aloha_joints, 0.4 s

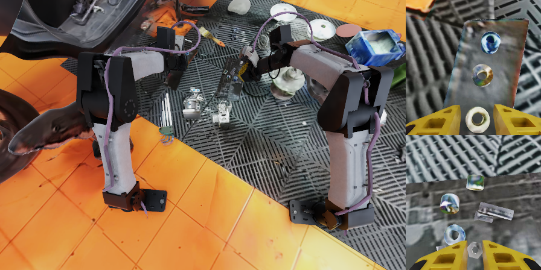R joints 15 152 127 -38 -41 -49, 544 -53 24, 17 72 -67, 97 -25 -3, 12. L joints -8 138 99 -7 0 0, 605 229 22, 69 -10 -72, -14 -99 0, 28. Camera 75 68 565, 30 5 -95, 7 -100 -3
[-0.131, 2.408, 1.732, -0.127, 0.005, 0.002, 0.29, 0.258, 2.654, 2.217, -0.661, -0.714, -0.857, 0.13]

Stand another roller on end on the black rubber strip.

[-0.141, 2.354, 1.731, -0.139, -0.006, -0.011, 0.28, 0.202, 2.447, 2.076, -0.615, -0.693, -0.810, 0.00]
